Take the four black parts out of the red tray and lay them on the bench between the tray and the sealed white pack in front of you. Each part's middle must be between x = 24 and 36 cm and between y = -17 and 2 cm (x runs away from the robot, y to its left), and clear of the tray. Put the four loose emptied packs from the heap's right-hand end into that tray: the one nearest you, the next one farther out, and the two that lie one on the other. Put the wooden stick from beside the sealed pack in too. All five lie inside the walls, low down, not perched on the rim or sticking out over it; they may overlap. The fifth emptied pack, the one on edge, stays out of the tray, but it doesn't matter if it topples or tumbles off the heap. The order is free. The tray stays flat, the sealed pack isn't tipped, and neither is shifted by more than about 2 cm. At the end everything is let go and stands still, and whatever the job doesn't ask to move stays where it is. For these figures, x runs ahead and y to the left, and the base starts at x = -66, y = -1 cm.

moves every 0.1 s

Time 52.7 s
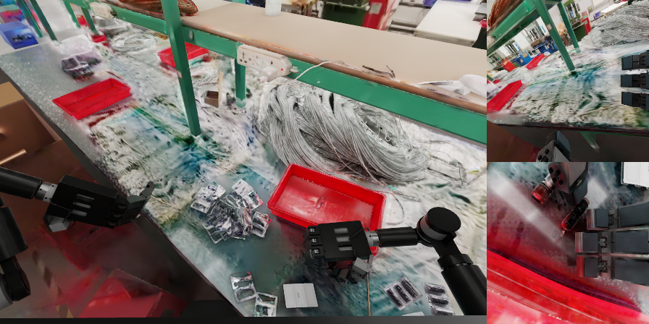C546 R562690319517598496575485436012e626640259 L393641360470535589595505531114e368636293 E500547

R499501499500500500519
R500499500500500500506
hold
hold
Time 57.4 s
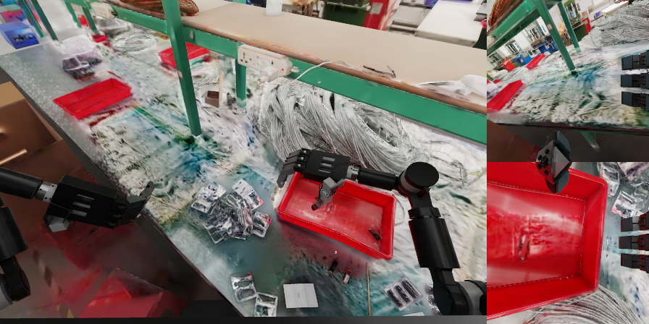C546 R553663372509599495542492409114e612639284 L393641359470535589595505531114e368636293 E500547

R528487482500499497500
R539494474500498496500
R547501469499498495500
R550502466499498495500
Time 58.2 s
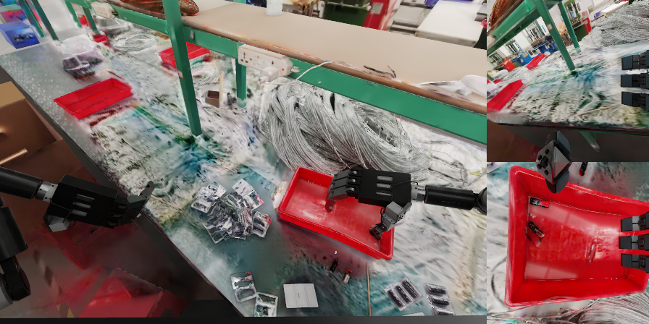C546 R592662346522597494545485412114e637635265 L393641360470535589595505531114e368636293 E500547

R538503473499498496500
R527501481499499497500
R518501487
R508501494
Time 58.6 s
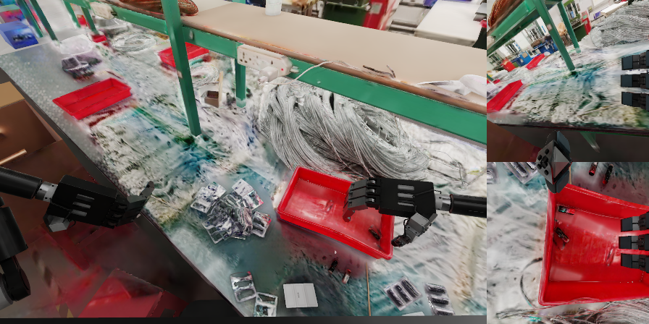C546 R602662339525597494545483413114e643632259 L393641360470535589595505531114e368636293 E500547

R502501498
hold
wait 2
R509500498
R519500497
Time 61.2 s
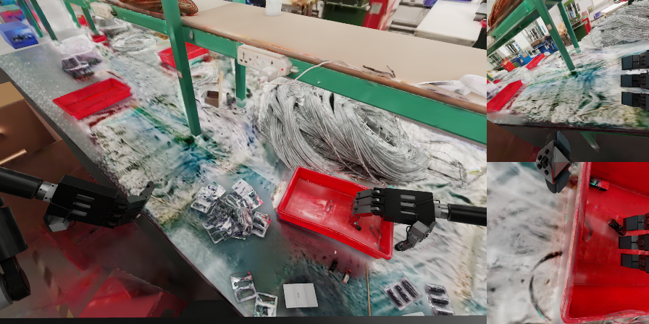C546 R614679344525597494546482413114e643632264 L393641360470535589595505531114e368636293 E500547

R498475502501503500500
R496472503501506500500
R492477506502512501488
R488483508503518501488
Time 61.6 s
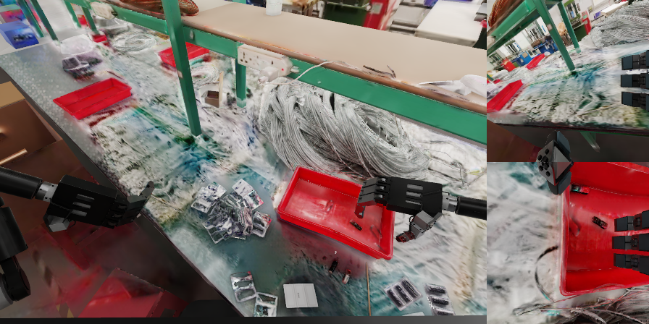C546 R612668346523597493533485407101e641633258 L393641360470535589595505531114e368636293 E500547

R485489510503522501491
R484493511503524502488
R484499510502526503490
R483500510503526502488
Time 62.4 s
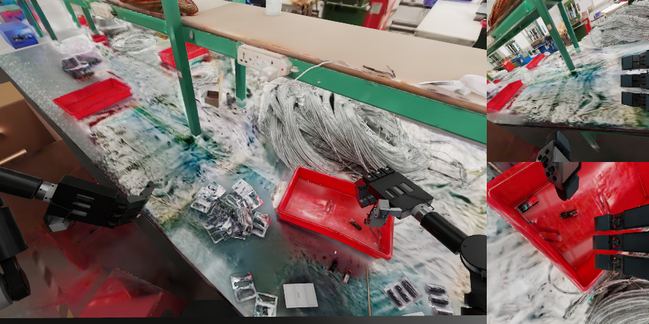C546 R599666355510599489461494408056e596639237 L393641360470535589595505531114e368636293 E500547

R486517508502519502496
R487522505501515502494
R491521503501508502500
R497520501500503501500e510501492
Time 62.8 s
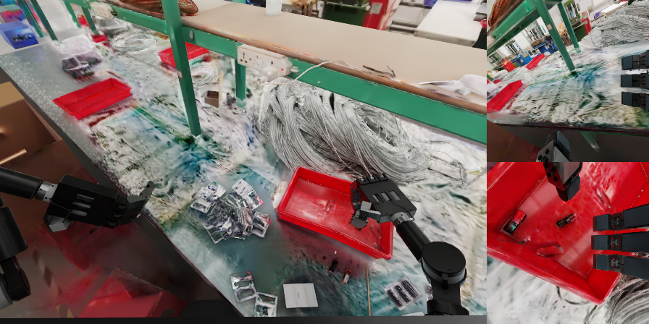C546 R594675358505599489445494417050e581635234 L393641360470535589595505531114e368636293 E500547

R499511500e511502495
R501502500
hold
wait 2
R503507500
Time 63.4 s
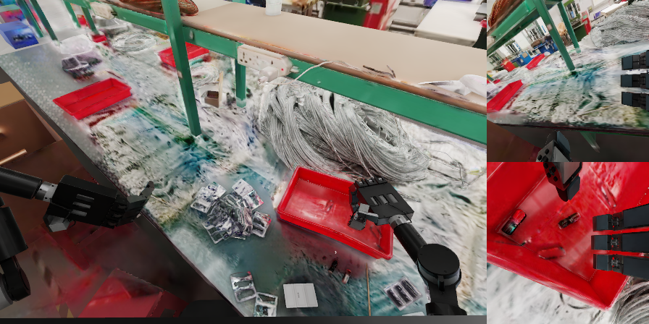C546 R594677358505599489445494417050e584635233 L393641360470535589595505531114e368636293 E500547

R506513501
R504518501
R502521500500499500500e526504495
R501517500e524503496
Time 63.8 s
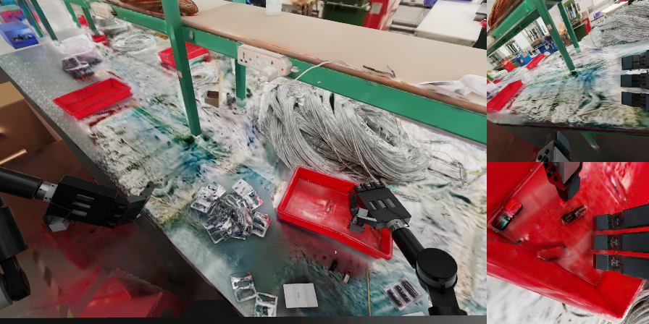C546 R596684358506599489445494416050e592637231 L393641360470535589595505531114e368636293 E500547

R502513500
R501508500
R500502500
hold
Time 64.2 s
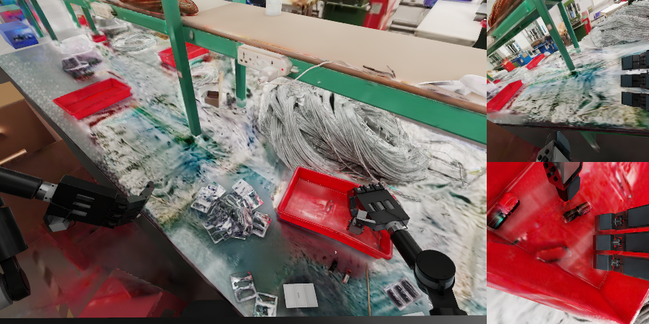C546 R596687358505599490445494417050e596637231 L393641360470535589595505531114e368636293 E500547

hold
R500507500498500503475
R500512500496501506475
R501509499495501505494
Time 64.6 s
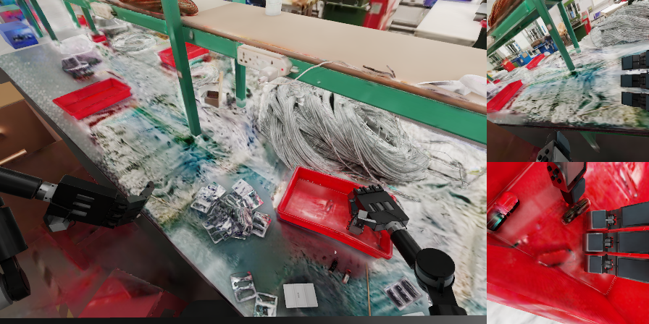C546 R596689358499599486445488417020e595638233 L393641360470535589595505531114e368636293 E500547

R501505500496500503490
R500503500498500501495
R501501500500500499493
hold
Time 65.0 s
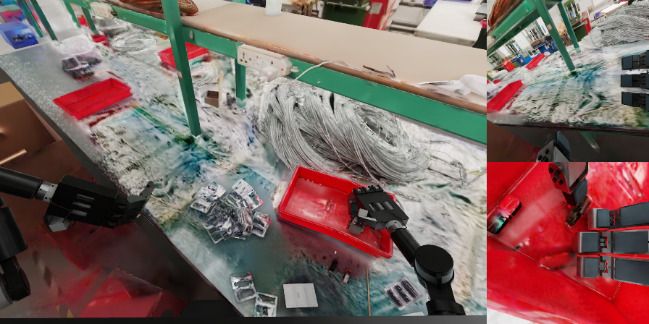C546 R596690358497599484445485418006e592638235 L393641360470535589595505531114e368636293 E500547

hold
hold
R500493500
R500485500
R500477499
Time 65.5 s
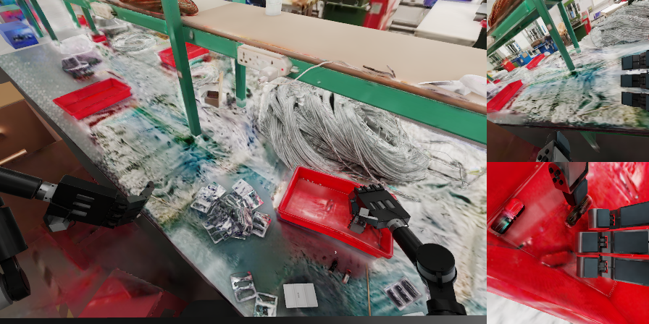C546 R596686358498598483446485417005e589638235 L393641360470535589595505531114e368636293 E500547

R500468500
R500467500
R500468499
R500477500
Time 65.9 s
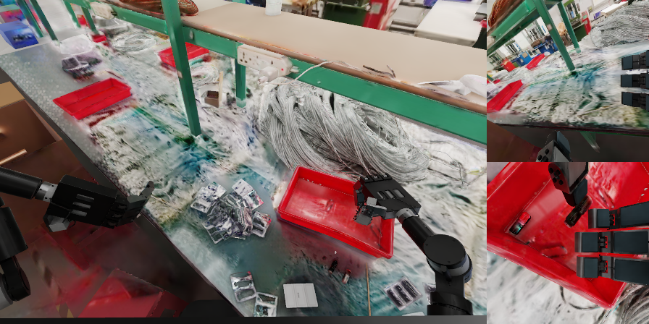C546 R596672358499599483446485417005e582637238 L393641360470535589595505531114e368636293 E500547

R500485500
R500492500e503501500
Re506502498
hold
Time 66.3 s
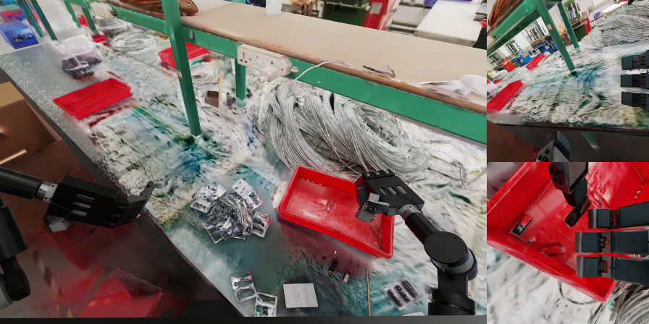C546 R596669358498598483446485418005e582637239 L393641360470535589595505531114e368636293 E500547

hold
hold
R497496498500497500500
R494492495500494500500
R487494490500488500500
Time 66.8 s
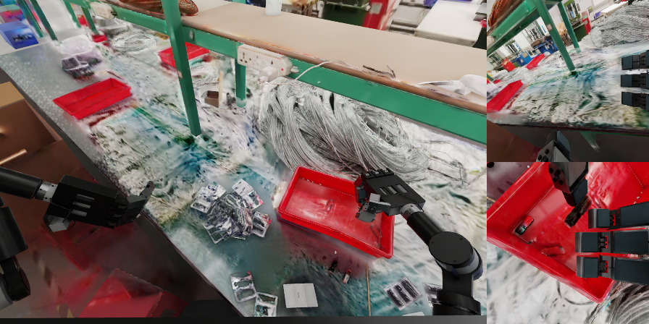C546 R594667356500598483451485414005e587638238 L393641360470535589595505531114e368636293 E500547

R481496486500483500500
R476498482500478501500
R473500479500475500500
R472499478500473500500
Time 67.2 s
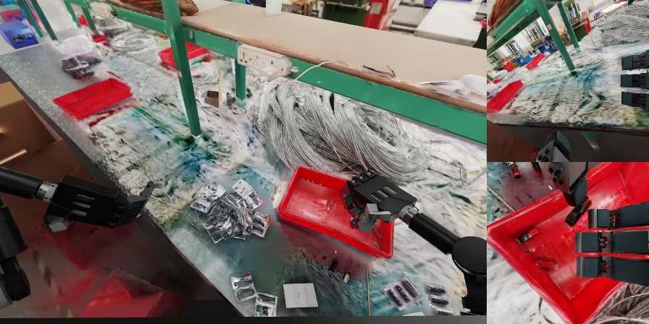C546 R583666348505599484483485403005e606639236 L393641360470535589595505531114e368636293 E500547

R471499478500473500500e552500510
R471500478500473500500
R472500478500472500500
R472500478500473500505
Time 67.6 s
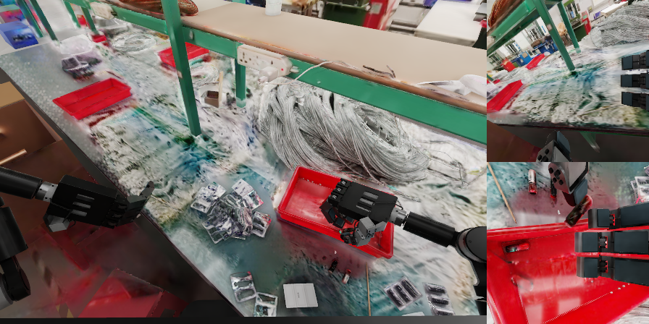C546 R571667338511599487523485404007e623639243 L393641360470535589595505531114e368636293 E500547

R470499478500473500505
R470499479500473500500
R471500479500473500500
R474506480500475500500
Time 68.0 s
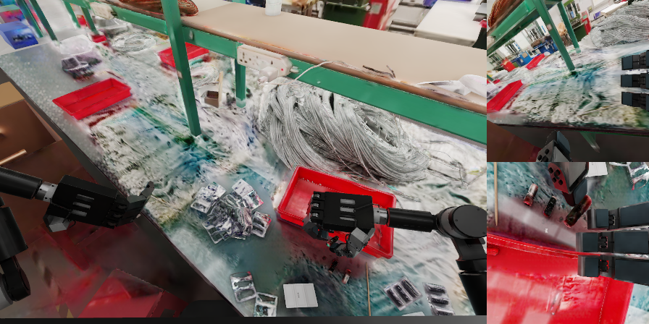C546 R558667329516598493559485421008e627640257 L393641360470535589595505531114e368636293 E500547

R475511482500477500500
R482520488500484500500
R489529492500490500500
R494537495499495500500
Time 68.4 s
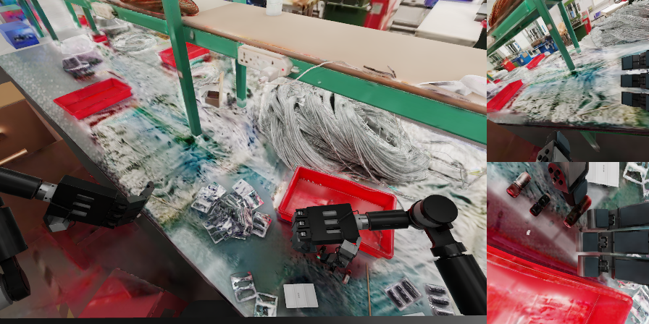C546 R552678325518598497575485435008e625641265 L393641360470535589595505531114e368636293 E500547

R498542498
R500534499
R499523499
R499510500500500501517
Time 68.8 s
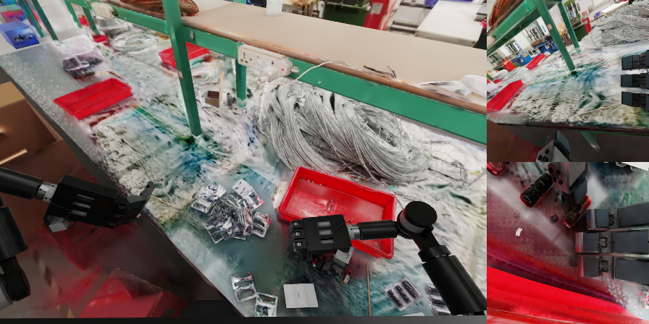C546 R551690324517598496575484436013e622642265 L393641360470535589595505531114e368636293 E500547

R500501500500500501517
R500500500500500500506
hold
hold
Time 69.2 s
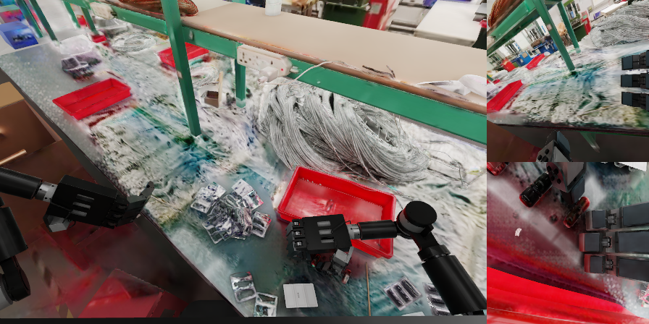C546 R551690324516599496575485436025e622642265 L393641360470535589595505531114e368636293 E500547

hold
R500491500
R500481500
R500467500
R500457500
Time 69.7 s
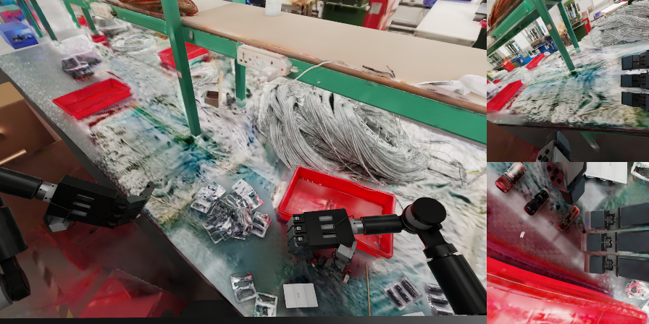C546 R551679324517598495575484436025e624641265 L393641360470535589595505531114e368636293 E500547

R504456501501501500500
R509458501501502499500
R522469502502504498519
R533481502502507498519
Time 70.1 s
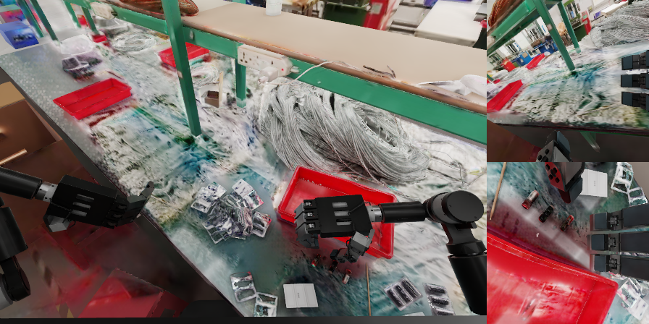C546 R557663324518598496572484432042e629639264 L393641359470535589595505531114e368636293 E500547

R544492502502510497527
R551500501502512496522
R552501501502512496528
R554501502501512496521
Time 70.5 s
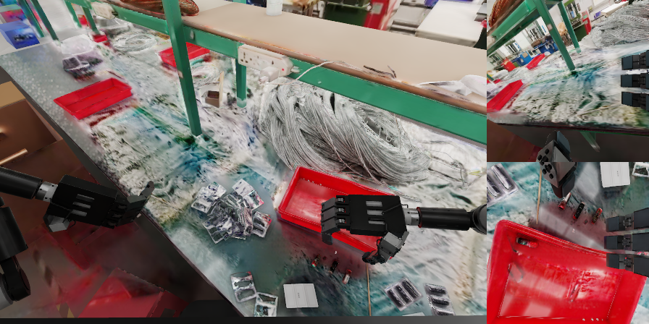C546 R579663325522597495558483420087e640634253 L393641360470535589595505531114e368636293 E500547

R549501501501511497523
R544500502502510497517
R531500500501507498513
R522501500500505499507
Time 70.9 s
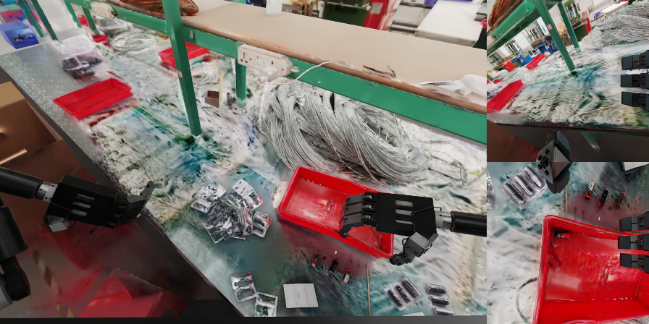C546 R596662326526597494546483413114e645630245 L393641360470535589595505531114e368636293 E500547

R511501500
R503500500
hold
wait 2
R508501497500501500500
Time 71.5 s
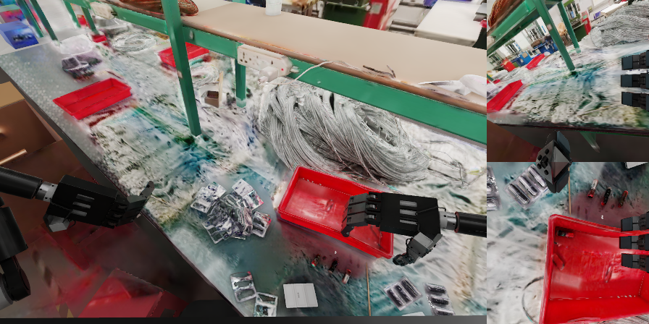C546 R598662326526597494545483412114e646629243 L393641360470535589595505531114e368636293 E500547

R516501494500502500500
R527500490500503500500
R535500488500504500500
R537503488500505500500
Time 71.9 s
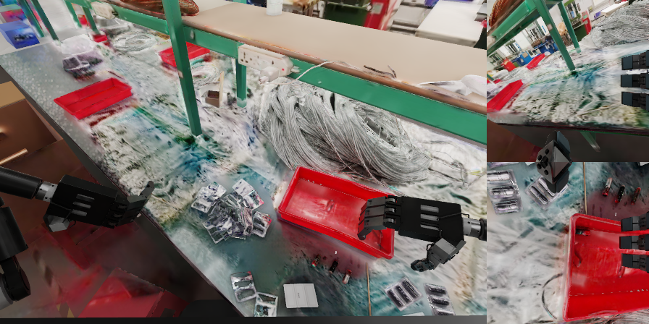C546 R610662322526596493540483410114e647626238 L393641360470535589595505531114e368636293 E500547

R535506487500505500500
R525516490500503500500
R516526494
R507533496499501501500
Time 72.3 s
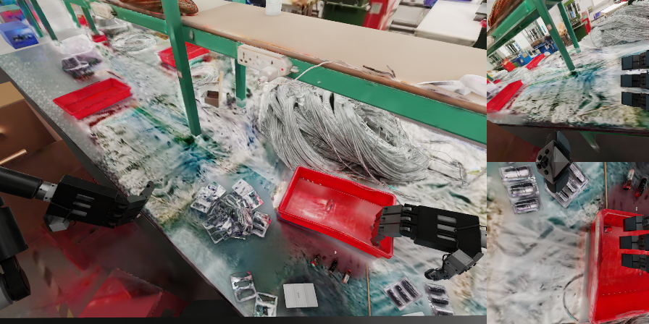C546 R620670319525597493537484408114e647625234 L393641360470535589595505531114e368636293 E500547

R502536498
R500528499
R499520499
R494507508498500496500
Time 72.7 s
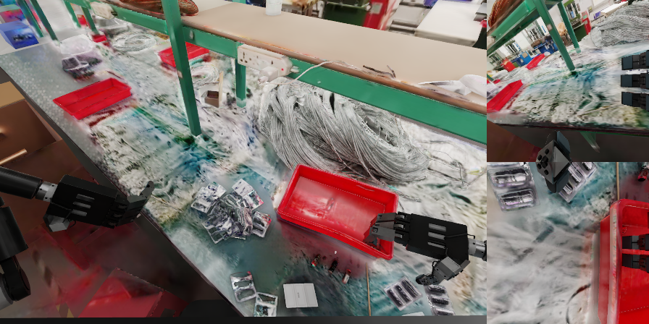C546 R619679320523597492536483408114e644627235 L393641360470535589595505530114e368636293 E500547

R500500500500500500500
R500500500500500500500
R506506496
R502497499
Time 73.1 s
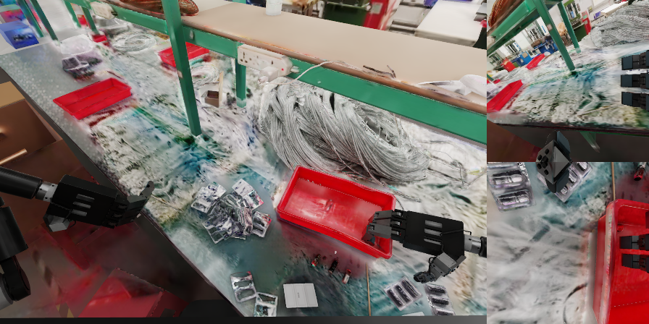C546 R618678320524597491536482408114e644627236 L393641360470535589595505531114e368636293 E500547

R500492500
R501495499
R501499500
hold
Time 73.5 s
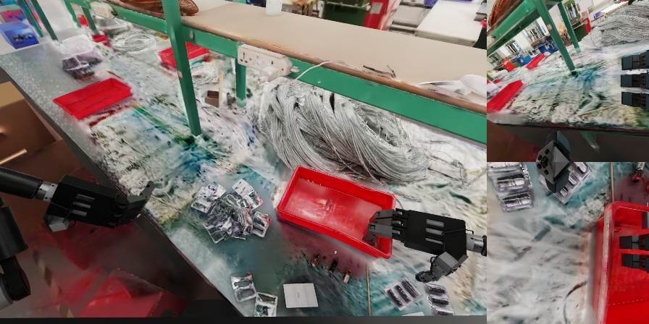C546 R618676320525596491536482408114e645627235 L393641360470535589595505531114e368636293 E500547

hold
R501492499500500500460
R501483499500500500460
R502480500500500500480
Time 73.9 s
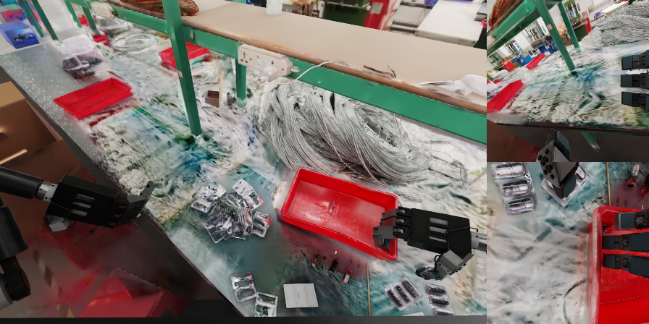C546 R618672319525596490536481409060e646626235 L393641360470535589595505531114e368636293 E500547

R502480500500500499474
R503486501501500499527
R504494501501500500520
R505497501501500500527
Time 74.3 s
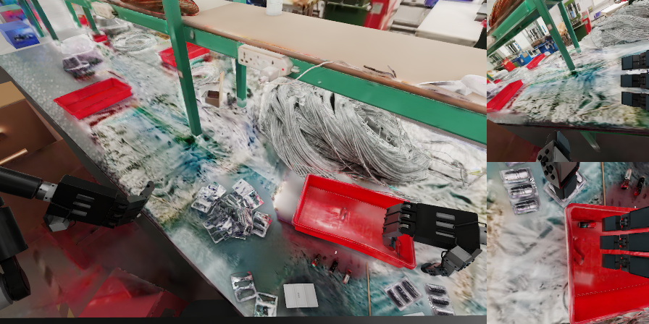C546 R620667320526596491536482408079e648625235 L393641360470535589595505531114e368636293 E500547

R505498501501500500521
R504498501500500501528
R504498501500500500521
R503499501501500500506
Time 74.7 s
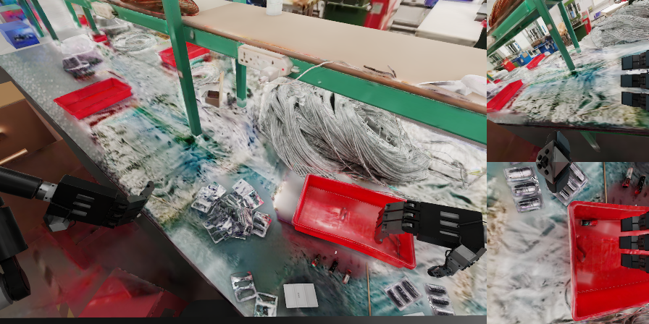C546 R621666320525596492536483408114e649624235 L393641360470535589595505531114e368636293 E500547

hold
hold
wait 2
R493500507500499501500
R485500513500499502500
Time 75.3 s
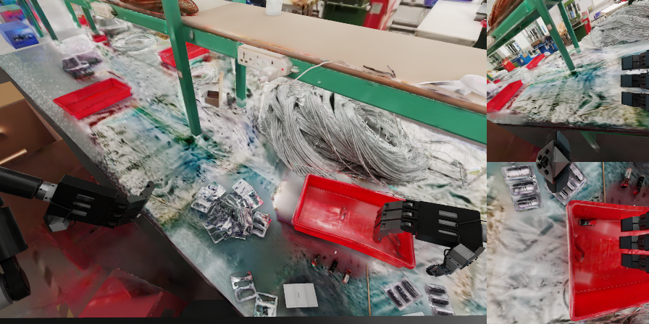C546 R620666322524597492537483409114e648625238 L393641360470535589595505530114e368636293 E500547

R476501520501498504500
R470500527502497505500
R464499532502497506500
R461500535502497507500
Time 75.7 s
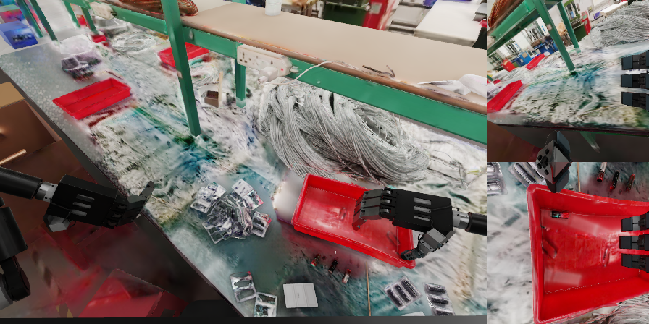C546 R606666334516599495542488410114e645630248 L393641360470535589595505531114e368636293 E500547

R460500535502497507500
R460499535502497506500
R461499535502497506500
R461500535502497507500
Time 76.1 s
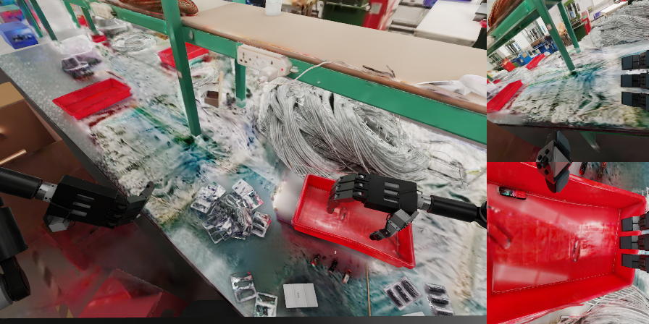C546 R589666349507600498547495412114e638635263 L393641360470535589595505531114e368636293 E500547

R466505532502498506500
R471513526501498505500
R480523516501498503500
R489531508
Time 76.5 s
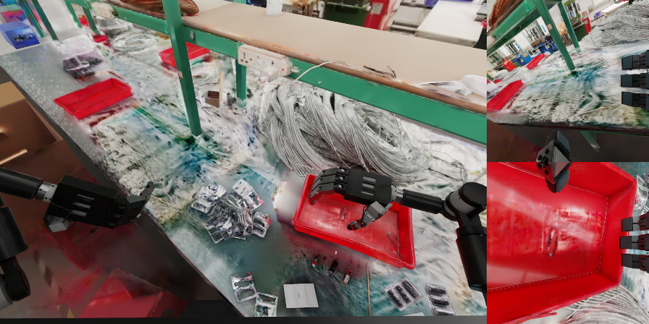C546 R579673358502600501549500413114e630638274 L393641359470535589595505531114e368636293 E500547

R495524504
R498516501
R496510501
R493505502
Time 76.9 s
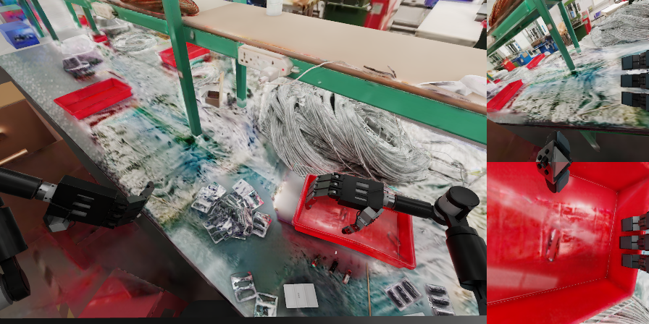C546 R577680359501600500549500413114e627638276 L393641360470535589595505531114e368636293 E500547

R489502505
R486501506500501501500
R484500509
R483500512500502500500
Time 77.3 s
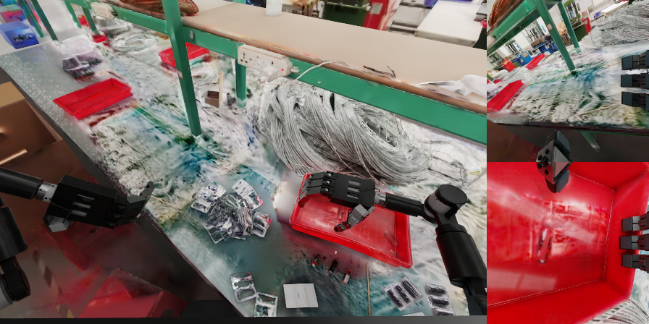C546 R571680362501600500548500412114e623639278 L393641360470535589595505531114e368636293 E500547

R482500512500504500500
R481500512500504500500
R482500512
R483500512500503500500
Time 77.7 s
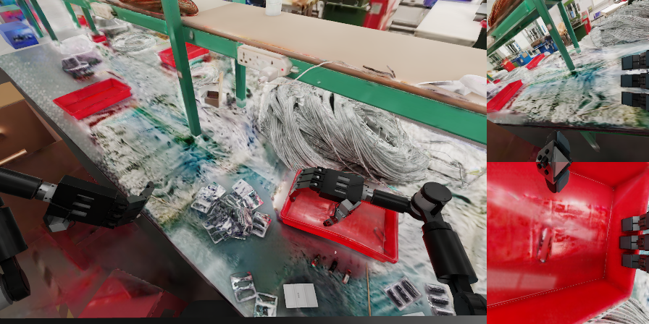C546 R563680368501600500544500410114e618640279 L393641359470535589595505531114e368636293 E500547

R486500510
R489501507500502500500
R494501503
hold
